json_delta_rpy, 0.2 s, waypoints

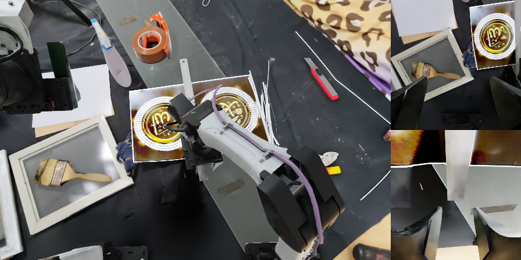R 240 -26 49, -4 -1 -100, 18 -98 0, 45. L 309 257 366, 65 2 -76, 2 -100 -1, 87. Camera 77 2 762, 37 -1 -93, -3 -100 0

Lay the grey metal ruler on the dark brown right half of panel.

{"right": {"position": {"x": 13.4, "y": 2.7, "z": -8.0}, "rotation": {"roll": 0.5, "pitch": -1.6, "yaw": -2.0}}, "left": {"position": {"x": 0.3, "y": 0.1, "z": -0.2}}}
